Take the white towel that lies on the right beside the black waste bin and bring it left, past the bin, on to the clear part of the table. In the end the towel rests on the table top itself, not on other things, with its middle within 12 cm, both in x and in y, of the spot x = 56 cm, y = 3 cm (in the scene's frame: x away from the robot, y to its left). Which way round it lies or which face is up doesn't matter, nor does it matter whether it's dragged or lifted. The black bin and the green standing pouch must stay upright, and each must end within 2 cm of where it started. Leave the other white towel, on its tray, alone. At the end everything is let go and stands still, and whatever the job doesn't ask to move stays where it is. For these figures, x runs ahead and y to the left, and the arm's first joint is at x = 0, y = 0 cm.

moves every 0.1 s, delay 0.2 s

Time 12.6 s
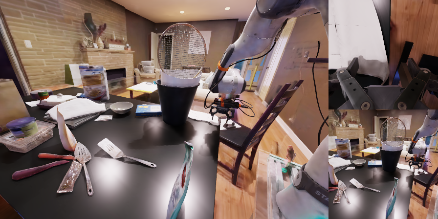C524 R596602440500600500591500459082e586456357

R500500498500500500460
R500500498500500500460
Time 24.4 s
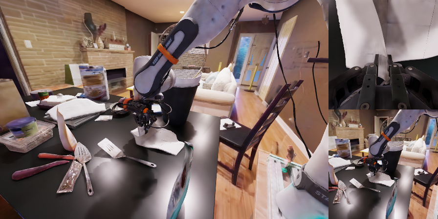C524 R475591384501600499587499450018e558456337

R496515507
R497513506
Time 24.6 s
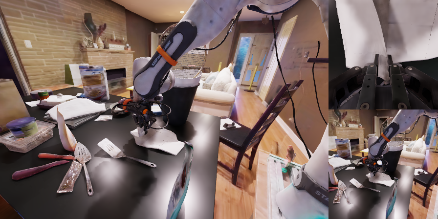C524 R475592384501600499587499450018e558456337

R498511506
R498509506
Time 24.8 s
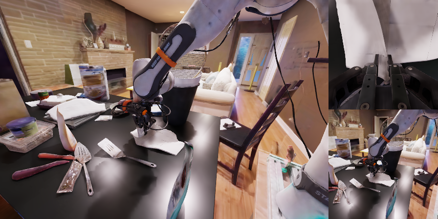C524 R474593384501600499587499450018e557457338

R498508505
R499508505
